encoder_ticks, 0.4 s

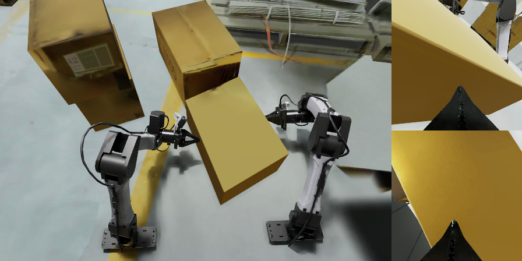R joints -16 136 108 -81 -75 5, 445 -263 132, 18 95 -25, -47 -14 -87, 0. L joints -15 117 61 19 80 0, 349 43 127, -12 -99 -11, -80 4 60, 0. Camera -140 49 940, 55 0 -83, -4 -100 -2
1869,3600,3275,1126,1200,2106,0,1876,3382,2737,2270,2953,2049,0

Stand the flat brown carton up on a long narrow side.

1901,3578,3261,1084,1165,2103,0,1847,3371,2804,2116,2913,2119,0
